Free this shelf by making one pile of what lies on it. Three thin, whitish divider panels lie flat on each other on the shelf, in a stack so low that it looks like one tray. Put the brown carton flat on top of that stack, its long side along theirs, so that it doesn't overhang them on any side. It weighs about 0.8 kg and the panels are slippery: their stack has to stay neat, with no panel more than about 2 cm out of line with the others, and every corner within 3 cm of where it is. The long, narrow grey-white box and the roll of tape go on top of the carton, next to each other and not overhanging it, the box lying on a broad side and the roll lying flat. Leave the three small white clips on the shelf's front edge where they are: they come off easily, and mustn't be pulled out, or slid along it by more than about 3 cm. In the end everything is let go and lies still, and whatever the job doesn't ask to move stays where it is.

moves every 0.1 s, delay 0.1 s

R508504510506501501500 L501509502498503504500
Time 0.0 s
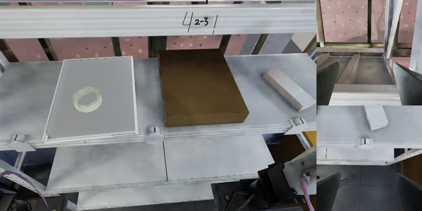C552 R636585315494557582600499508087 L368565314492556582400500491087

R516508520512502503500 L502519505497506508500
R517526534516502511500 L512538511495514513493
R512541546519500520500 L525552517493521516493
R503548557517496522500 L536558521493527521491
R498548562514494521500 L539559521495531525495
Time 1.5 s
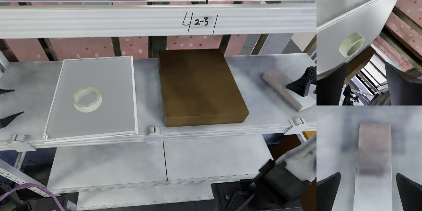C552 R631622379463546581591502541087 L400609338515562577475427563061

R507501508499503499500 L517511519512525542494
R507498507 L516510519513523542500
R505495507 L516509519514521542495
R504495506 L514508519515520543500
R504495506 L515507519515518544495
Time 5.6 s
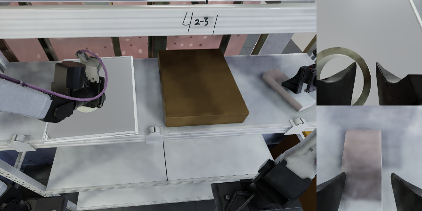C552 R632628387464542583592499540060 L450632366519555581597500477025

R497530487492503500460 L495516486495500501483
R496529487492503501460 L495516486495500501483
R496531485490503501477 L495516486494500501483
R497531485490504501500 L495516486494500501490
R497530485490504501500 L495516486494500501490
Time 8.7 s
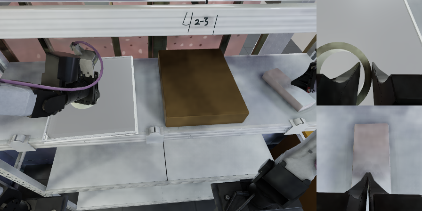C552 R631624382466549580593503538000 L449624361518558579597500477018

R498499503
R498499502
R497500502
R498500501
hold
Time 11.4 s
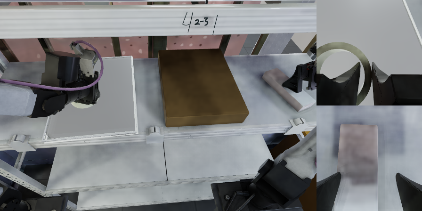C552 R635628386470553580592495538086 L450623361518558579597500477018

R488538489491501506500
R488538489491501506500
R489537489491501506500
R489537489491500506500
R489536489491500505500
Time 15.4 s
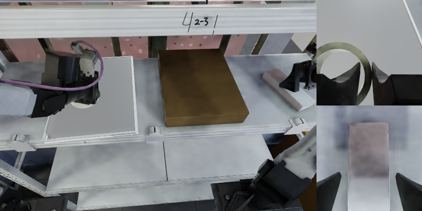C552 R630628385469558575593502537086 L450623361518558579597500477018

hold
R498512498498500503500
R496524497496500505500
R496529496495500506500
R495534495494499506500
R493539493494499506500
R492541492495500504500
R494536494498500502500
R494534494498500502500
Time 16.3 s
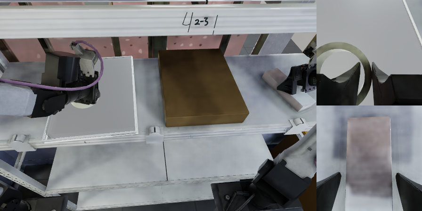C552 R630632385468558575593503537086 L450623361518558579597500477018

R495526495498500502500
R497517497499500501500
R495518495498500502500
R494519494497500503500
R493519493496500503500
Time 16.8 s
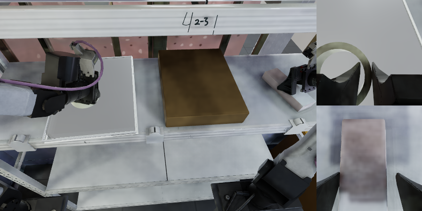C552 R632632386470557577593499537086 L450623361518558579597500477018

R493519493496500503500
R493519493496500503500
R493519493496500503500
R494518494497500503500
R496515496497500502500
R498512497
R499508498
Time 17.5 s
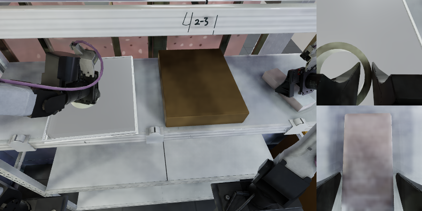C552 R630636385469558576593501537086 L450623361518558579597500477018

R500504499
R500502499
R500502499
R500502499
R500502499
R500502499
R500502499
R500502499
R500502499
R500502499
R500502499
R500502499500500500460
R500502499500500500460
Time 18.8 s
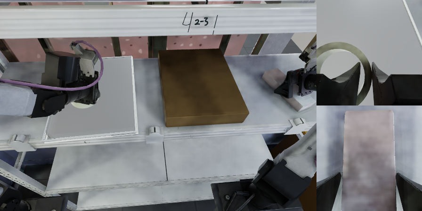C552 R630637385469558575593502537078 L450623361519558579597500477018

R500501499500500501460
R499501499500500502460
R499501499500500501460
R499501499500500501460
R501491501502500499490
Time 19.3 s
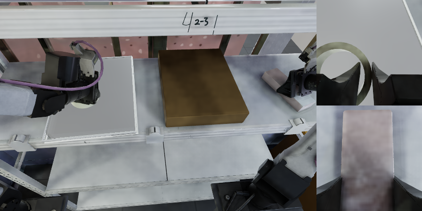C552 R630637385469558575593501537062 L450623361519558579597500477018

R502480502503500498490
R503475503504500497490
R504469504506500496490
R503462501505500496490
R503455499504500497490
R504452498503500498490
R507450501505499497490
R511456507507499495490
R514461511509499493490
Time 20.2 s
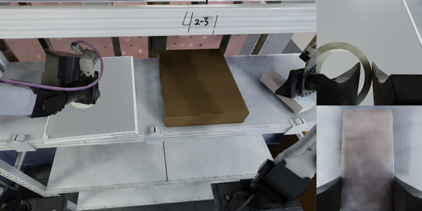C552 R626635380464562570592512537062 L450623361519558579597500477018

R515462513509499492490
R515462513510499492490
R515462513510499492490
R516462513510500492490
R515462513510500492490
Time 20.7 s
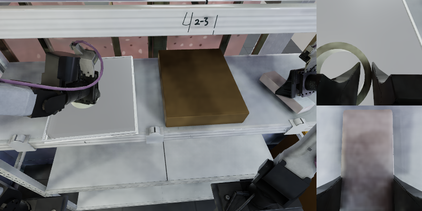C552 R626635380464562570592512537062 L450623361519558579597500477018

R515462513510500492490
R514463512509500493490
R512469510508500494490
R507482505505499497490
R501496501
R499504499
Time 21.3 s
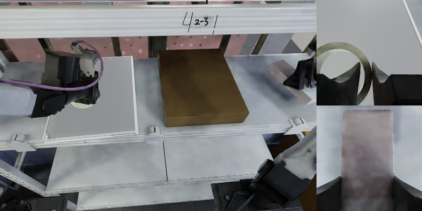C552 R630625383469558575593502538062 L450623361519558579597500477018

R498505499
R498505499
R498505499
R499505499
R499505499
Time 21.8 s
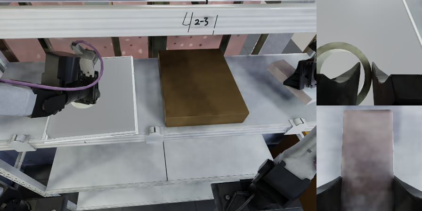C552 R630624383468558575592502538062 L450623361519558579597500477018

R500504499
R500504500
R500504500
R500504500 L505500501499500503490
R500504499 L511500502499500505490
R500504499 L532495507500503507490
L547493511501504509490
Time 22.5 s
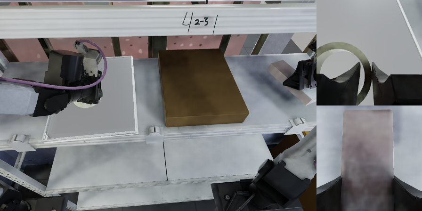C552 R630625383467558575592503538062 L454622361520558579597502474018

L560494512502505510490
L564494511503504511490
L564494510504503510490
L564493510505502509490
L563494510505500508490
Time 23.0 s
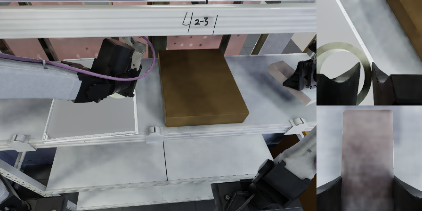C552 R630625383467558575592503538062 L484615365526557578591512461018

L564495511505499507490
L567502509504499506490
L569508507503500504490
L569515505498502501490
L569520505494505498490
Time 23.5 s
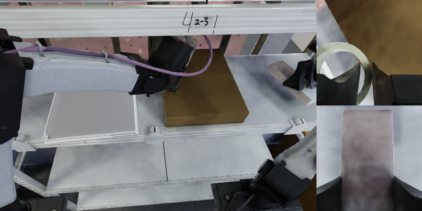C552 R630625383467558575592503538062 L516610367530554579587518454018

L554513518492503492490
L542507529490502488490
L525509528491501489490
L512515528493499490490
L499534518493498497490
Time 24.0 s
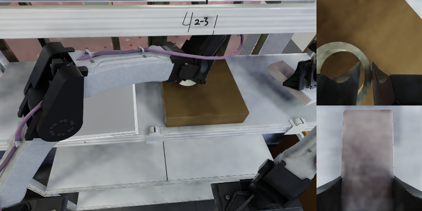C552 R630625383467558575592503538062 L538609374541554573586504449018

L496550510493499501490
L496551505494499503490
L493549502495499504490
R500499501501500500490 L490547501495498505490
R501498503502500499490 L488547501494498505490
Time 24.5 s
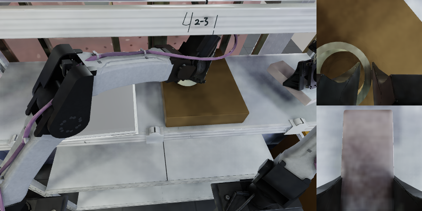C552 R630625383467558575592503538062 L539614377543554572586500449018

R500489505506501498490 L489543501494498505490
R499480507510502498490 L489540501495498505490
R482476500510505501490 L489538502495498505514
R466471493509507504490 L489537502495498505500
R448463493506510505490 L488533501495498506512
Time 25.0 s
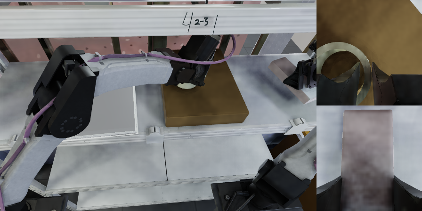C552 R630624385472551581593494536062 L539616376543555572586499449025

R436462496503513505490 L488531501495498506500
R424466503501514506490 L490510500497498503506
R424470507500516507490 L493490499499498501506
R429477504499518509490 L490484488
R433483501499520510490 L488477478501499499500
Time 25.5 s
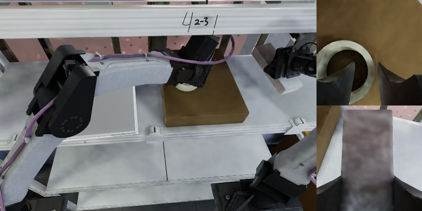C552 R603610387478544587596494528062 L537618376542557571586500449036

R435493495496521509490 L476472467
R437500492493522507490 L469471459502499497500
R437503494491520504490 L458479457501499499500
R437504497490518501490 L450487459
R443501500493514498490 L446496464
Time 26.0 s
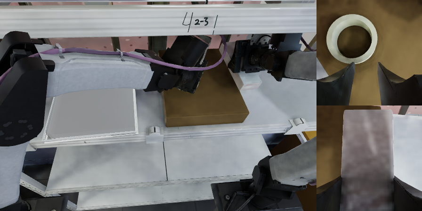C552 R569610386483552584598503518062 L526610363544556571585499448036

R449492507498511497490 L447499466499498502500
R471498510501511497490 L460500475499498502500
R487511506501510498490 L472500484
R501518504501510498490 L484502492
R504520501500508498490 L489505496
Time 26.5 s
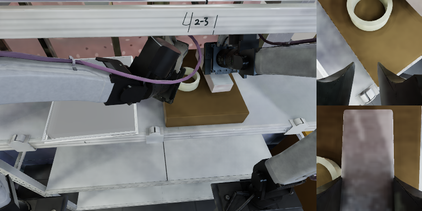C552 R550614387487558580599501515062 L511607352543556571586500448036

R504522496499506498490 L492504498
R504522493498505498490 L493503498
R503516493499505499490 L493503498
R503512494499504499490 L493503497
R502508495500504499490 L494501498
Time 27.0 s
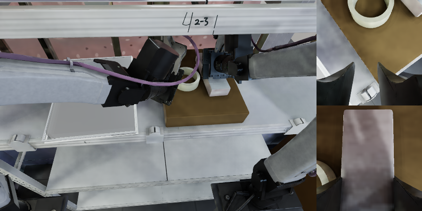C552 R551620387489559580599501512062 L510608351543557570586500448036

R502505495500504499490 L496499500
R502505495500504499490 L498498500
R502504495500504499490
R502504495500504499490
R502505494500504499508
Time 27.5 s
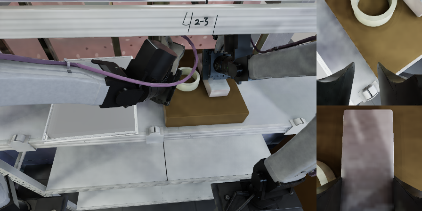C552 R551621387490559580599501512062 L509608351541557571586500450036

R503506494499504499500
R502496494499503499521
R502486495500503500520
R502475492501502500518
R501465493503501500506
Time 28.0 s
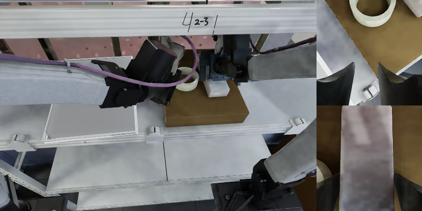C552 R552621385493561579600500509083 L509608351541557571586500450036

R501463483505500501500
R501466474506500501500
R503475476504501501500 L502504501499500501500
R504489481 L505507502
R504497491 L505506502
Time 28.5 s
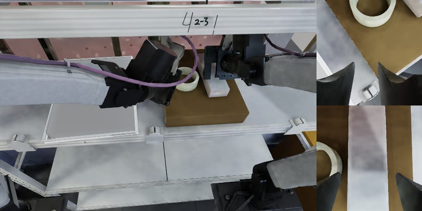C552 R553610378493558581600500509086 L509608351541557571586500450036

R502500493 L504506502
R502499495 L504506502
R502499496 L504506502
R502498496 L504506502
R502498496 L504506502
R501498497 L504506502
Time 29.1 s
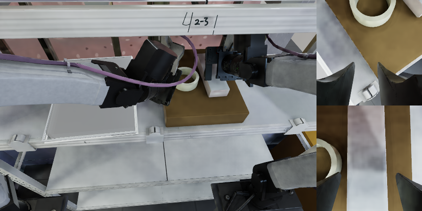C552 R553610376493558581600500508086 L509608351541557571586500450036

R501499498 L504504502
L504500502
L503497502
L502496501
hold
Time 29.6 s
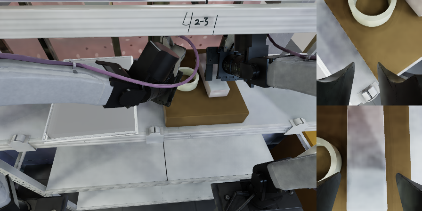C552 R554610375494558581600500508086 L510610351541557571587501450036

hold
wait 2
R496494505504495507494 L498500504501499501500
R491488509508490515494 L497500508503498500500
R506487508510487518475 L492501516504497500487
R524490503509487518479 L487503523505495499487
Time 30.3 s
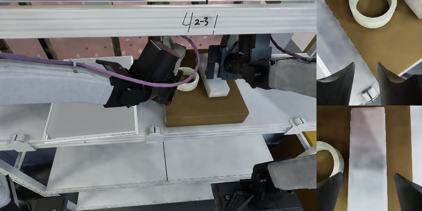C552 R554608377487553584599507511077 L510609352541556572587501451034

R536498497506483510460 L480508531505494500479
R536501495505477502471 L474515538505493502486
R530505493505471494460 L475523540503494503488
R525511493504467489476 L479528539502495503500
R522511499506467487479 L484530535501497503494
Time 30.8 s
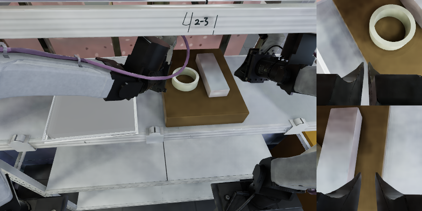C552 R572611375472549583596516523014 L506610366536548580591499459004

R524504508512469486493 L490526531
R518505515512475489500 L495519523500501501500
R512510517510480492500 L498513518
R504509516507486496500 L499508511
R501505515506491498500 L499506507
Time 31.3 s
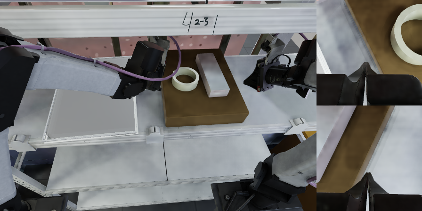C552 R580619374456552573587506548000 L502620376531549581593501463000

R501497514506494499500 L499504505
R501494512506495499500 L498503504
R501493511505496499500 L498503503
R502493511505496499500 L498502503
R502493511505496500500 L498502503
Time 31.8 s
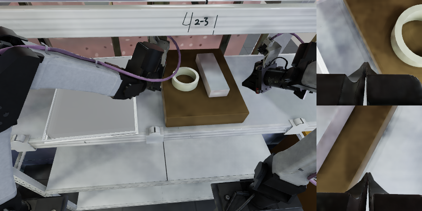C552 R580621375454551573586504551000 L502620376532549581593501463000

R502493510504497500500 L497502503
R501494508504497500500 L498502502
R501495505503498500500 L498503501
R501498502 L499504499
L499503499
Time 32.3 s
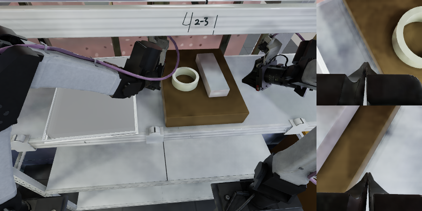C552 R580620378451548573584502555000 L502620377534548581592501461000

R502500500 L499503499
R502500500 L498503499
L498503499
L498503499
L498503499
L498503499
L499503499
R500509507 L497510502
R499517513 L497518505
R495526518 L496526506
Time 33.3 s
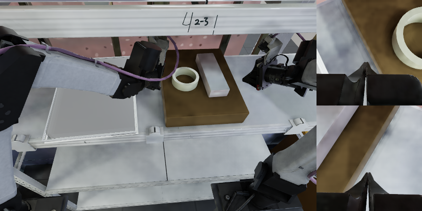C552 R581620380452547574584500555000 L502621378534548581592501461000

R492529520496501501500 L496530505
R490526519496501501500 L497526503
R490523517496501501500 L498522502
R485512506497502501500 L511508501
R479503497 L523496500501502500500
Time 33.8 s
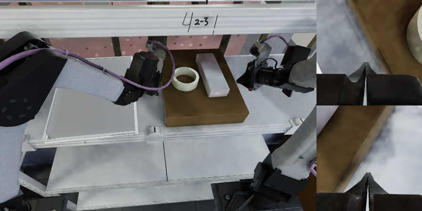C552 R580630388452547574584500555000 L501632380533549581592501462000

R469499491498499503500 L535487498502504497500
R462501485496496506500 L545478496503507493500
R452495481497490510500 L555469486502512489500
R442490477497483515500 L563462479500516485500
R432482475499477518500 L574446474502520481500
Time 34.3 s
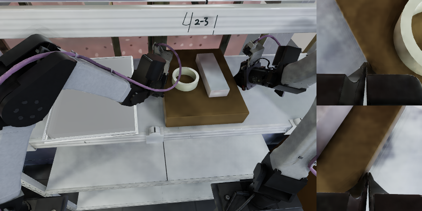C552 R575630388452547574584500555000 L506633380534549580591502459000

R423474472500472521500 L584431470504523476500
R426470471500473521500 L582418468505523475500
R428466469500473521500 L580405466507523474500
R430452470502473520500 L577398462506522474500
R431439472504472520500 L574391459506521474500
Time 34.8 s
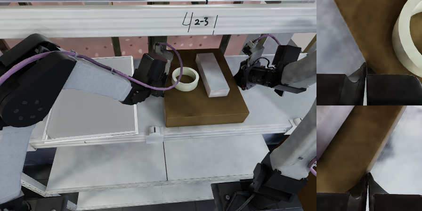C552 R574629388452547574584501554000 L506633379534551579591502459000

R423433473505471519500 L563388460507519474500
R416430475506469519500 L552385464508517473500
R403439473505468519500 L537387468509515473500
R392450469502467519500 L526395472509514473500
R383464464499467520500 L515407477509513474500
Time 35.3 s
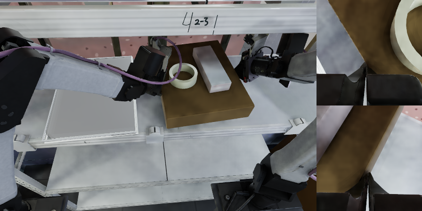C552 R569617386450546573582498557000 L502624373533554577591502459000

R377471459497468520500 L508416479510514474500
R373474456497469520500 L503421479511515475500
R371476451495470519500 L500424479511516476500
R367477453494470518500 L496425481512518478500
R366477455493471518500 L495426484514520478500
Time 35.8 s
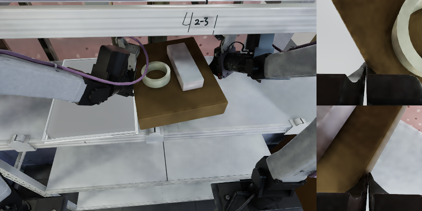C552 R544615386444546569577497564000 L477622369526554580595500469000

R364475455494472518500 L493428487515522479500
R364474455493474517500 L494431488515524481500
R365469456494475517500 L496436489515527482500
R367462457496477518500 L498440489515530483500
R372458457497478519500 L503444490514532484500
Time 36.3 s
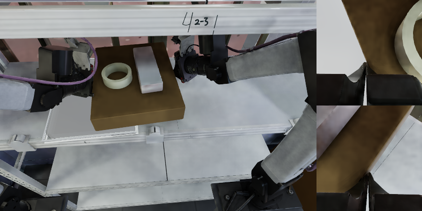C552 R512618381441550563573500569000 L444620367520553583597499477000

R375457456497479519500 L507448490514534485500
R382455456497480519500 L514448492514535486500
R386453456498480519500 L519448492514535486500
R394451456498480519500 L528450494514535486500
R400449456499481519500 L533451498514535486500
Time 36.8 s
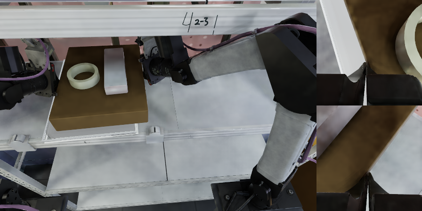C552 R486619379440552561572501569000 L418619366520552583598497478000

R411448457499481520500 L544454499513535486500
R419447457500480520500 L552456500513534485500
R429457457499480519500 L561465500512534485500
R435465456498479519500 L566474498510533484500
R436471456499479519500 L566480498509532484500
